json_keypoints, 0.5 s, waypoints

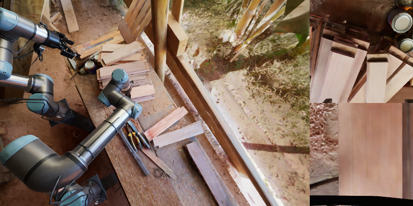R 514 121 119, 2 8 -100, 30 95 8, 81. L 375 367 402, 46 1 -89, 0 100 0, 88. Camera 481 -303 1100, 15 27 -95, 87 -50 0
{"right": {"points": [511.3, 111.8, 239.0, 498.6, 73.0, 115.3, 529.1, 169.5, 123.6]}, "left": {"points": [319.5, 366.0, 508.6, 375.0, 420.5, 402.5, 375.4, 312.9, 402.1]}}

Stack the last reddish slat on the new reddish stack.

{"right": {"points": [545.6, 11.8, 283.5, 538.2, -31.7, 161.0, 554.8, 68.1, 166.5]}, "left": {"points": [319.5, 366.1, 508.6, 375.0, 420.6, 402.5, 375.4, 313.0, 402.1]}}
